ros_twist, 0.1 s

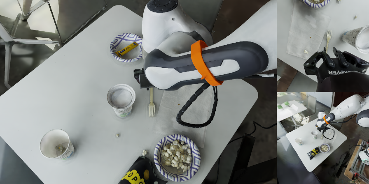R 643 52 79, -5 7 -100, 81 58 0, 37. Camera 503 401 765, 23 -39 -89, -86 -51 1

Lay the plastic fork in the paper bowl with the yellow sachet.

twist: {linear: {x: -0.002, y: 0.005, z: -0.095}, angular: {x: 0.00, y: 0.00, z: 0.00}}
gripper: {position: 0.038}
